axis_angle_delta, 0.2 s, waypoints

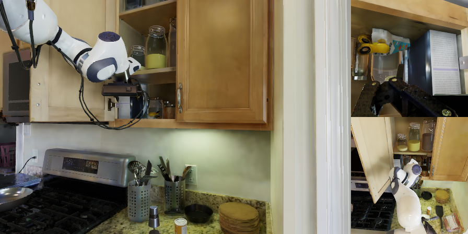R 759 158 604, 75 38 -53, -45 89 0, 87. Camera 18 -440 512, 91 42 1, 42 -91 1

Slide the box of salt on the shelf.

position: 2.2 1.1 2.9; rotation: 0.27 -0.51 0.82 3.6; gripper: 8.7
